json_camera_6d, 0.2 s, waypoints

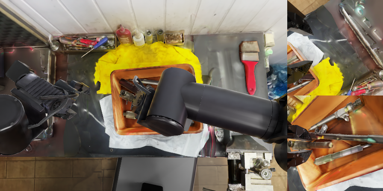R -22 19 763, -24 -4 97, -44 90 -7, 25. L -210 22 703, 6 12 99, 56 -82 6, 70. Camera 858, -7 -12 -99
{"right": {"position": [-0.022, 0.019, 0.763], "rotation": [0.866, 0.443, 0.231, -0.440, 0.896, -0.068], "gripper": 0.025}, "left": {"position": [-0.210, 0.022, 0.703], "rotation": [-0.825, -0.554, 0.114, 0.562, -0.825, 0.064], "gripper": 0.070}}

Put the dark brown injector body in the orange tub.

{"right": {"position": [-0.017, 0.029, 0.800], "rotation": [0.867, 0.445, 0.225, -0.439, 0.895, -0.077], "gripper": 0.001}, "left": {"position": [-0.209, 0.022, 0.703], "rotation": [-0.825, -0.554, 0.115, 0.562, -0.824, 0.064], "gripper": 0.069}}
